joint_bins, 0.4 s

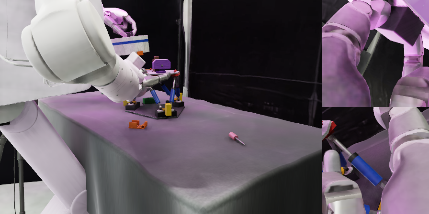R joints -13 -50 58 123 68 5 -2, 349 -129 164, 93 2 36, -8 -97 25, 51, tips -56 -67 199, -53 -127 198, -27 -78 95, -8 -80 90, 11 -87 79. L joints 12 -41 97 129 -97 44 -15, 395 158 302, 12 -63 -77, 99 6 11, 22, tips -49 80 192, -48 113 193, -30 81 94, -8 84 90, 10 90 79. Camera -225 -891 267, 58 78 -22, 80 -60 0

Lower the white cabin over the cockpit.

128 128 128 128 128 128 128 144 128 128 128 128 128 128 128 128 128 128 128 128 128 128 128 141 132 125 134 131 140 118 0 128 128 128 128 128 128 128 128 128 128 128 128 128 128 128
